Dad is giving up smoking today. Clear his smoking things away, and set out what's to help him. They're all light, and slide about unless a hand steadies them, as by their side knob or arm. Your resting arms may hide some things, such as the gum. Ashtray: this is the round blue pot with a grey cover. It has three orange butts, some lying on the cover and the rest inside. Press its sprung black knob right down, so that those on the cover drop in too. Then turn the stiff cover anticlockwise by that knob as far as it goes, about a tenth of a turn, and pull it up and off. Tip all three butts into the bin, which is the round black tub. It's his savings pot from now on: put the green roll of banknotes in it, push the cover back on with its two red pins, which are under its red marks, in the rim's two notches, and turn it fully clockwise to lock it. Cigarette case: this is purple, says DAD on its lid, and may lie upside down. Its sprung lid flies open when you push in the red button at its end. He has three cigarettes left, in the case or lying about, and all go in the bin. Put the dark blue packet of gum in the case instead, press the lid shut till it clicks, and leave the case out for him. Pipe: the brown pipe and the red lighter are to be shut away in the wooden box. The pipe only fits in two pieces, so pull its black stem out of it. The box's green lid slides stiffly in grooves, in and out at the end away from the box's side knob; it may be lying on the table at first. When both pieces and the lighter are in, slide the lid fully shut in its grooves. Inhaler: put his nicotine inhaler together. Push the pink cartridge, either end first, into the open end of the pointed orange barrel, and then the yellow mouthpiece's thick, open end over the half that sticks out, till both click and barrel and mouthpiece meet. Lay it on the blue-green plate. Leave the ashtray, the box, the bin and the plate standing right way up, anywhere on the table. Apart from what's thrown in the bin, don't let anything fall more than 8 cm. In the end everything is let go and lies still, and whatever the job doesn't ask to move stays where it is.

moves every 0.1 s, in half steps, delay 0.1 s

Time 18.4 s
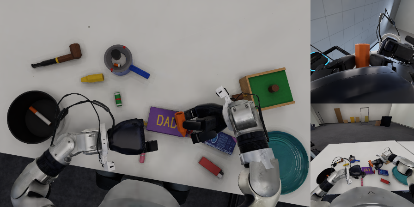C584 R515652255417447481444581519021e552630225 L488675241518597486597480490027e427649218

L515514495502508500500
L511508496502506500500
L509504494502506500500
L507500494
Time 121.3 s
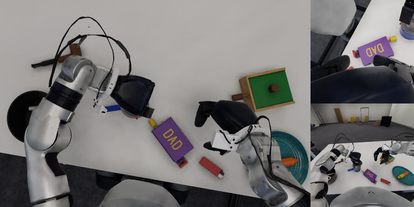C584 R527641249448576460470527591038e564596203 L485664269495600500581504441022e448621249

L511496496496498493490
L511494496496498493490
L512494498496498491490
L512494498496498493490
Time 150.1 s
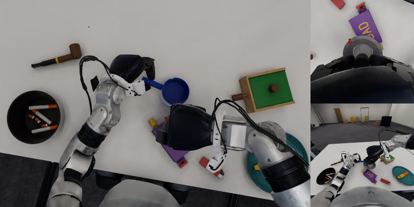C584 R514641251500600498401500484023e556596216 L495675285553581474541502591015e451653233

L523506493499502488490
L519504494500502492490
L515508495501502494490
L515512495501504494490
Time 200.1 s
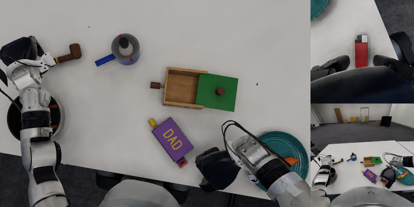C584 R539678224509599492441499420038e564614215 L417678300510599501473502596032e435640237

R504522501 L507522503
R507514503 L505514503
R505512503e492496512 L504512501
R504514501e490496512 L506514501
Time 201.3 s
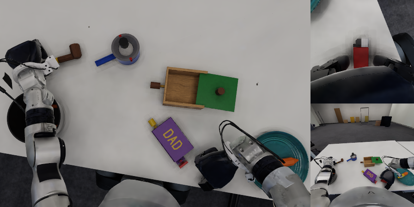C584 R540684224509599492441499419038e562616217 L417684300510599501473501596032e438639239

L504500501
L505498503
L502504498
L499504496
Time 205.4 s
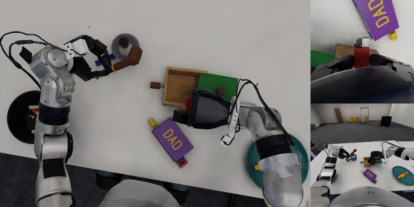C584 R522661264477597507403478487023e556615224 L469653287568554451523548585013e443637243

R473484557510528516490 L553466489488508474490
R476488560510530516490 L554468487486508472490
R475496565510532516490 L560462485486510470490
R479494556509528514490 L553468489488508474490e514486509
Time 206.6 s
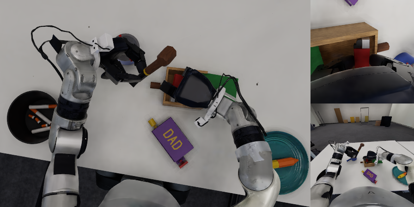C584 R514669280469593521408465516023e549626228 L490643282575520436548551572013e452634246

R502498512 L504490501
R502498510 L504490501
R500502508 L502494502e490492502
R500502508 L502496500e488492501
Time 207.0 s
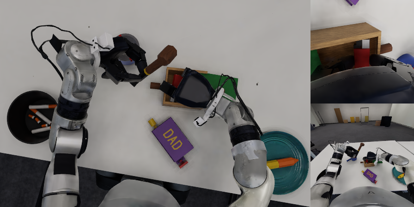C584 R514672280468592521408465516023e547628229 L491642282575519436549550572013e452633247

R500504510
R502500510 L504502497
R502494508
R501492506
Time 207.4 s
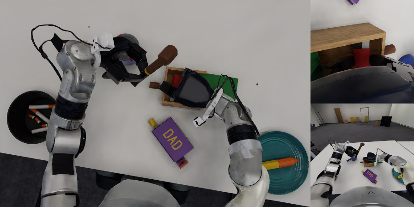C584 R514674281468592522408464516023e546630229 L491642282575518436549550572013e451633247

R501490506
R501490506
R501490506
R501490506
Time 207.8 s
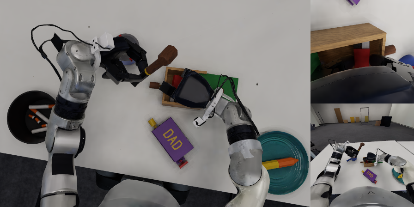C584 R514674280468592522408464516023e546630229 L491642282575518436549550572013e451632247

R501492506
R501494506
R501494504
R498496502
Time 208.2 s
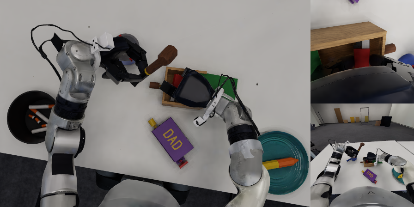C584 R514673281468592522408464516023e546630229 L491642282575518436549550572013e450632247

R496496501
hold
hold
hold
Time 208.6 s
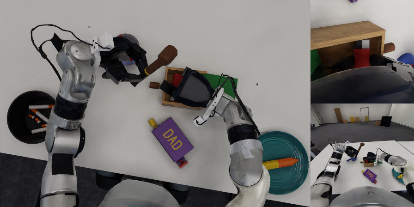C584 R514673281468592523408464516023e546630229 L491642282575518436549550572013e450632247

hold
R500500500500500500516
R500500500500500500516
R500500500500500500513
R500500500500500500508
R502472498502502500506
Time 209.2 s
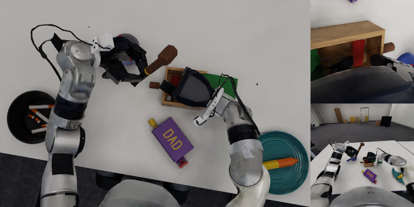C584 R514673281468592523408464516027e547629229 L491642282575518436549550572013e450632247

R505444495504502499505
R502422489511504502505
R493420485515502505505
R486412481526506509505
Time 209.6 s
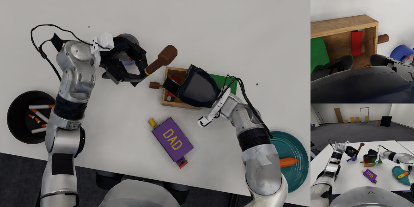C584 R516663281469591528408464517028e553622226 L491642282575518436549550572013e450632247

R479406478535508509500
R471396471539510510500
R465390469540508508500
R459392470542508507500
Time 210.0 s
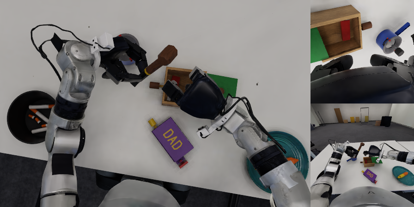C584 R514646277468582546411457515028e561616219 L491642282575518436549550572013e450632247

R457396472544508507500e517496474
R454412487546510507500e505508495
R455420501548510506500
R460448523542510505500
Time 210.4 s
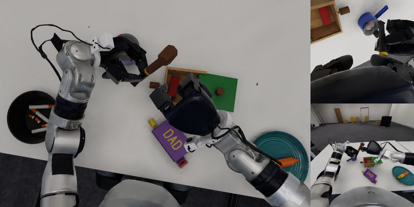C584 R507631274468568566414450509028e563614215 L491642282575518436549550572013e450632247

R466472532534508505500
R481488528523506503500
R491494526517506503500
R494502522513504501500
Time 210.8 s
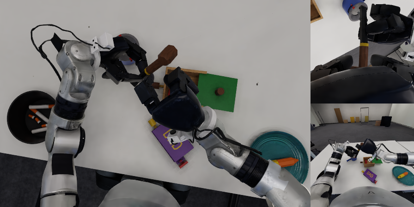C584 R501626279469555578416447504028e559616221 L491642282575518436549550572013e450632247

R490506520510502500500
R495506517508500500500
R495506513
R494506511
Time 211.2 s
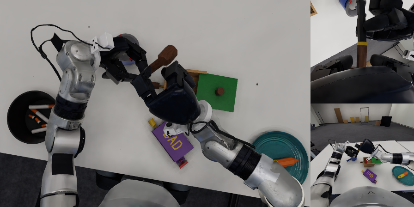C584 R500627282470551580416446504028e556618224 L491642282575518436549550572013e450632247

R492508512
R494508511
R496508509
R496504503
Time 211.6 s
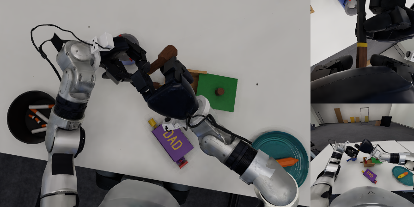C584 R499628285470551581416446503028e555619225 L491642282575518436549550572013e450632247

hold
R497500496
R497500496
R497500496
R497500496
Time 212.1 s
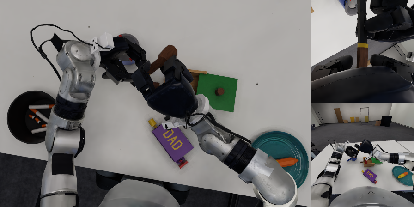C584 R499629285470551581416446503028e554619225 L491642282575518436549550572013e450632247

hold
R498496498
hold
hold
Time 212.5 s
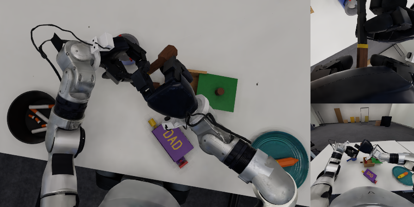C584 R499629285470550581416446502028e554620225 L491642282575518436549550572013e450632247

hold
hold
R500500500500500500469
R500500500500500500469
R500500500500500500479
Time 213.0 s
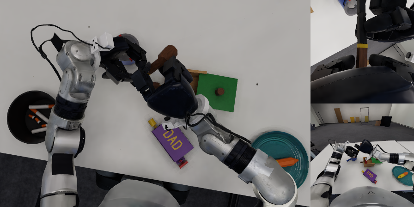C584 R499629285470550581416446502019e554620225 L491642282575518436549550572013e450632247

R500500500500500500488
R500500500500500500488
R500500500500500500488
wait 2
R504494501
R509488504
R513482505
R516476507
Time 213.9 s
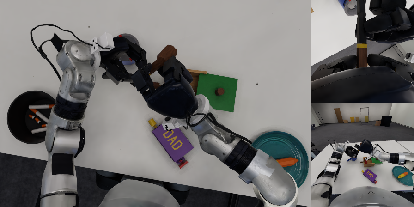C584 R499628285469551580416446501016e555619225 L491641281575518436549550571013e450632247

R518472508
R523468512502506502490
R523468512
R518476508
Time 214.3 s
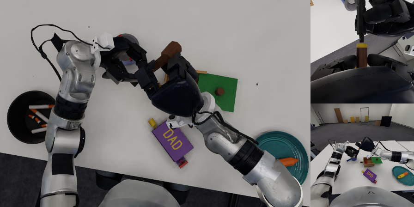C584 R501625286469550581415447501016e556617224 L491641282575518436549549572013e450632247

R512486508
R509490506
R507494505
R505496503
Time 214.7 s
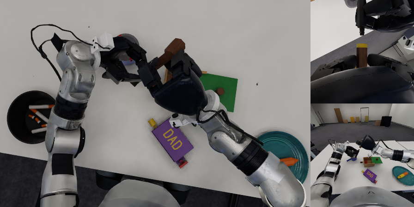C584 R503623286470551581415447502016e556616224 L491642282575518436549549572013e450632247

R505496503
R505494503
R505496503
R505496503
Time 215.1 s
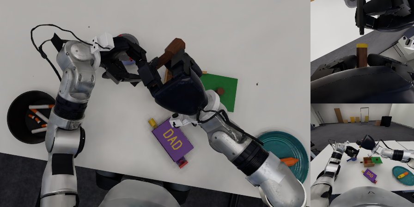C584 R503623286470551581415447502016e556616224 L491642282575518436549549572013e450632247

R502498502
hold
hold
hold
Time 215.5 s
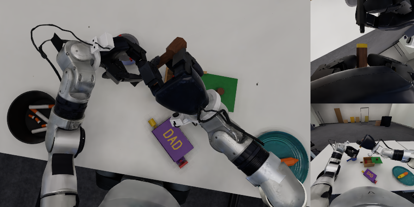C584 R503622287470551581416446503016e556615223 L491642282575518436549549572013e450632247

hold
R511508496487498495490 L495504503511508506490
R521516492471498488490 L491510504521514512490
R526530486460498484490 L489516506530520518490
R521542485454498483490 L491516506533520520490
R522550487454500483490 L491516506533522520490
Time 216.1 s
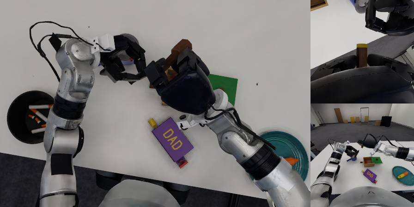C584 R507624285474564572412453510016e558612221 L489643282568530433551545573013e450632247

R520552488454500483490 L493516506532522518490
R520556488454500483490 L495516505534522517490
R520560488454500483490 L495516505534520517490
R518562488454500483490 L495514505535522519490
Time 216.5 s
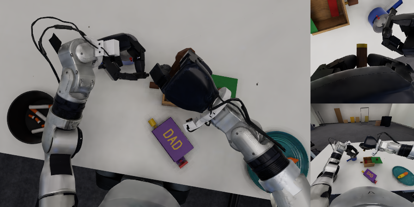C584 R510632283482583553408467521016e558609221 L488647283556550433556537574013e449632247

R516566487454500483490 L495514505533522520490
R516568488456500483490 L495514505533522520490
R518568488456500483490 L495514505532522518490
R518570488456500483490 L497514505534522517490
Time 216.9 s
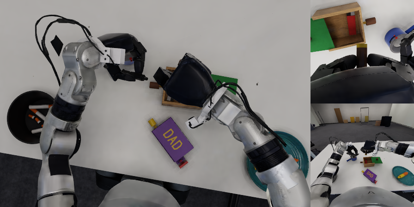C584 R513642281491595530405483527016e555609223 L486649284541567438561530573013e448633246

R518574488454500483490 L497514505534522517490
R518578488454502483490 L497514505534522517490
R520580488456502483490 L497512507534522517490
R520574490464502485490 L497512507532522518490
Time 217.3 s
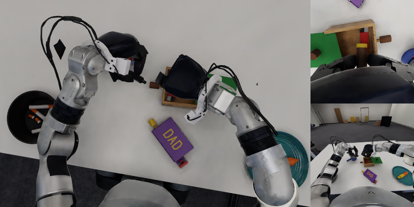C584 R514654280502600504404500528016e550612228 L485652285525582448567523570013e446634245

R518570490471502490490 L497512507532520518490
R515546493482502494490 L499508504523514512490
R511540496491502496490 L501508504522514510490
R508538498 L501508504522514510490
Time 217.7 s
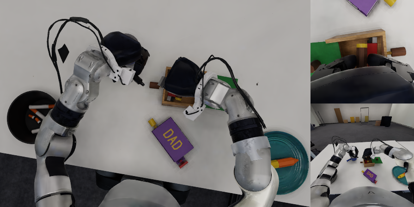C584 R516664278507599490405510528016e544618231 L484655286512591460572519566013e445635244

R505538497 L499506504520512510490
R510534498 L499504504520514510490
R512530499 L499504504520514510490
R510530498 L498506502520512508490
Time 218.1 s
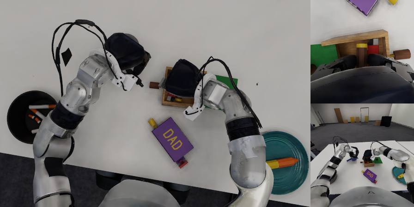C584 R517669278507599489405509529016e543621232 L484657286503595470576517563013e443635244

R509524496 L500504502515508505490
R509522496 L503500504509504502490
R509522496 L503496504
R511524496 L500496502
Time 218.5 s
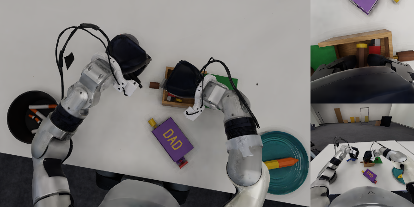C584 R517672278507599489405509529016e542623232 L484658286498597477578516560013e443636243

R513524495 L503494504
R509518496 L503492504
R507514496 L503494504
R505510495 L502494502
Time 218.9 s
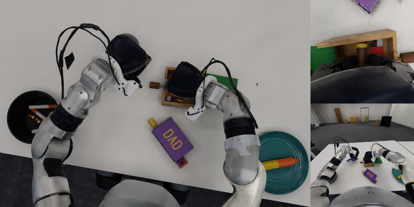C584 R518674279506599490405509529016e542624232 L484658287497597477578516560013e443636243

R505510495 L502494502
R505510495 L502496502
R507508496
R503506495
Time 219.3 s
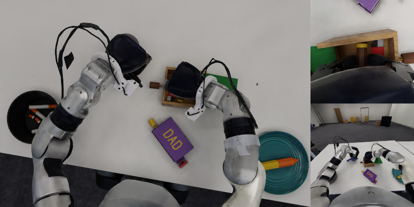C584 R519675278507599489405510529016e541624232 L484657287498597478578515560013e443636243

R502504498
hold
hold
hold
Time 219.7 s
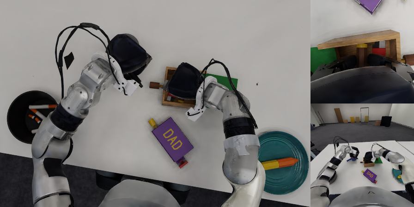C584 R519675278508599489405511529016e541625232 L484657287498597478578515560013e443636243

hold
R500500500500500500517
R500500500500500500517
R500500500500500500513
R500500500500500500508
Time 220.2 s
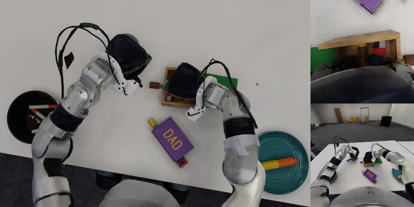C584 R519675278508599489405511528019e542624232 L484657287498597478578515560013e443636243

R500472500500500500506
R502444500500502502505
R508424498499512506505
R512424499498520511505
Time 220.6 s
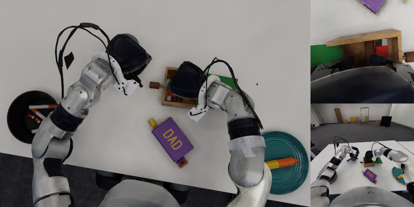C584 R521670278509599488405512530021e544621231 L484657287498597478578515560013e443636243

R529446500497530515505 L527504494502504502490
R541464502496536519505 L557508488505508503490
R531478504497526515500 L551510489505508503490
R535484503497528515500 L551514489505508505490
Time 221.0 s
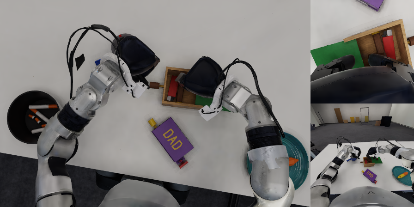C584 R528662278501599486411507546022e552617227 L490658286497598479580514558013e446636244

R546488503497532515500 L559518488505508505490
R539490502499528513500 L547516490503506504490
R533492501499524513500 L540520494503504505490
R533494503499524513500 L540520494503504505490
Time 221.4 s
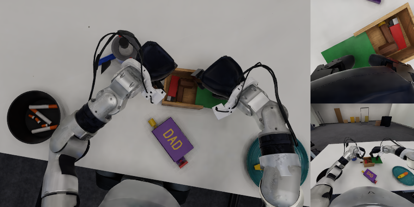C584 R535662278493598484420503560022e556617224 L499660284495598482583514554013e452637245

R542494504499528515500 L547522490503506505490
R526494505500518510500 L527516494503504504490
R517496505500516508500 L522516495
R511500504500514508500 L520514496503502504490
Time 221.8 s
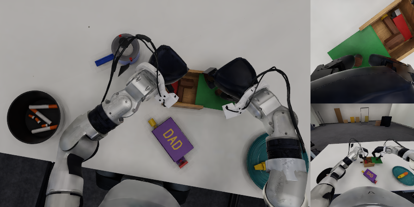C584 R541662278486598484428501569022e558618222 L506662283494599484584514552013e457638245

R511502502500516508500 L523514495
R509500502502514508500 L518512496503504504490
R507498503502512508500 L515510495
R505500503502510508500 L513510495
